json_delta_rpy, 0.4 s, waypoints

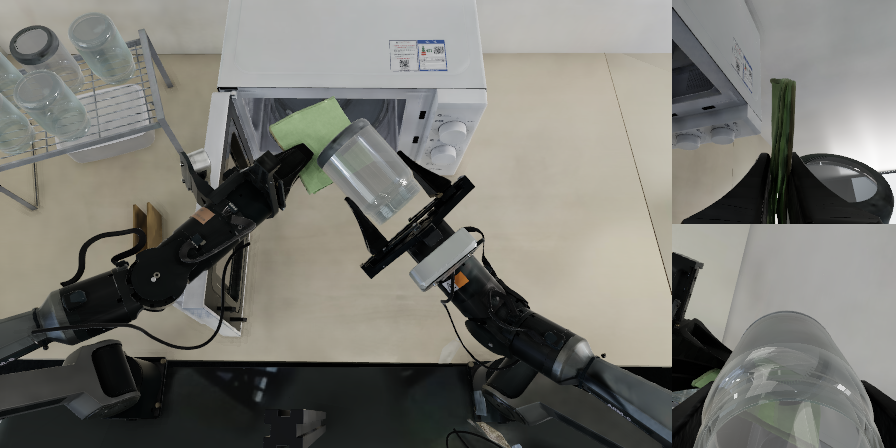R 208 -88 368, 67 66 33, 62 -75 23, 74. L 250 8 360, 75 -65 -14, -6 -27 96, 8. Camera -47 -48 866, 38 2 -93, 1 -100 -2

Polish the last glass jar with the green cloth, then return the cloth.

{"right": {"position": {"x": 1.8, "y": 1.4, "z": 0.5}, "rotation": {"roll": -43.3, "pitch": -42.0, "yaw": -0.5}, "grip": 0.33}, "left": {"rotation": {"roll": -0.7, "pitch": 0.0, "yaw": -0.1}, "grip": 0.00}}
